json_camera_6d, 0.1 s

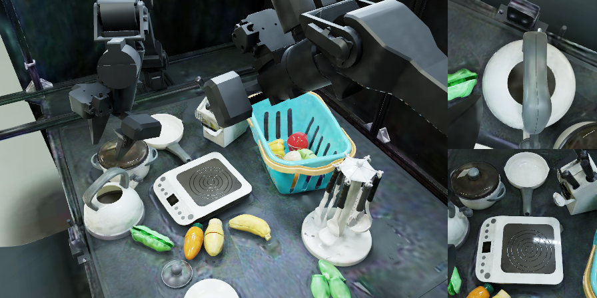R 34 -82 586, -43 9 90, 82 -39 42, 86. L -214 -5 732, -29 88 37, -77 -45 46, 63. Camera 672, 0 -74 -67
{"right": {"position": [0.034, -0.082, 0.586], "rotation": [-0.385, -0.918, -0.094, 0.819, -0.387, 0.424], "gripper": 0.086}, "left": {"position": [-0.214, -0.005, 0.732], "rotation": [-0.572, 0.153, -0.806, -0.767, -0.448, 0.460], "gripper": 0.063}}

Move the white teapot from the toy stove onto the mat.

{"right": {"position": [0.034, -0.082, 0.586], "rotation": [-0.385, -0.918, -0.095, 0.819, -0.387, 0.424], "gripper": 0.086}, "left": {"position": [-0.214, -0.007, 0.731], "rotation": [-0.573, 0.154, -0.805, -0.767, -0.447, 0.461], "gripper": 0.065}}
